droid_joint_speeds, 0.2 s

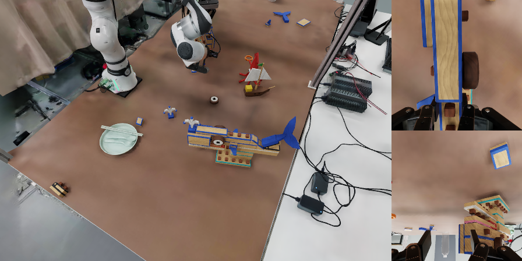R joints 36 5 -18 -144 82 125 38, 398 -214 164, -7 82 -56, -100 -8 0, 60. L joints -27 15 -39 -119 10 130 -20, 247 6 182, -2 -1 -100, -78 -62 3, 32. Camera 838 -1160 901, -28 50 -82, 88 48 -1

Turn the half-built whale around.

[-0.01, -0.02, -0.03, 0.11, -0.44, 0.08, -0.30, 0.32, 0.06, -0.05, -0.10, -0.07, -0.01, 0.05, 0.68, 1.00]
